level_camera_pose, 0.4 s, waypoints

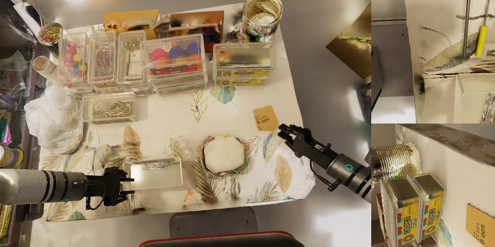R 188 639 153, -60 45 66, 11 87 -49, 21. L -211 607 17, 45 90 3, -7 0 100, 24. Camera 715, -11 96 28, 99 11 0
R547660288440545566511587451021 L447652254545590503493500600024

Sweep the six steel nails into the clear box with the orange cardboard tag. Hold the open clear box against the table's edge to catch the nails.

R549655287441546566511586451022 L444649254544590503493500600025
